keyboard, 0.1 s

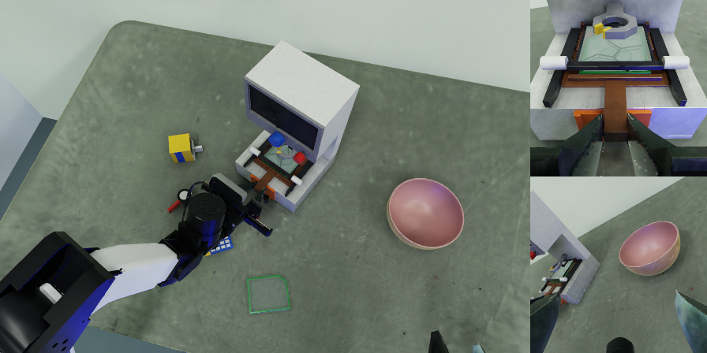R 268 587 6, 0 30 95, 83 54 -17, 88. L -18 731 308, 56 43 71, 79 1 -62, 19. Camera 787, -1 91 42, 100 1 0

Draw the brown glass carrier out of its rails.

L> x19
